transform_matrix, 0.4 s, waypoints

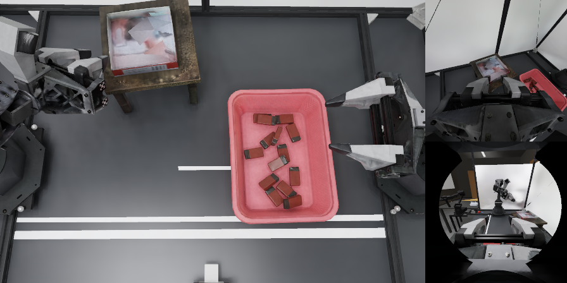R -1 -180 315, 0 100 8, 100 0 3, 57. L 133 193 273, 76 -44 -48, -42 -90 15, 28. Camera -172 0 795, 29 -1 -96, 0 -100 1
right matrix: -0.031 1.000 0.002 -0.001 -0.076 -0.004 0.997 -0.180 0.997 0.031 0.076 0.315; gripper: 0.057
left matrix: 0.491 -0.420 0.763 0.133 -0.086 -0.895 -0.438 0.193 0.867 0.149 -0.476 0.273; gripper: 0.028

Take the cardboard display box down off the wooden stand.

left matrix: 0.639 0.017 0.769 0.184 0.053 -0.998 -0.023 0.196 0.768 0.056 -0.639 0.252
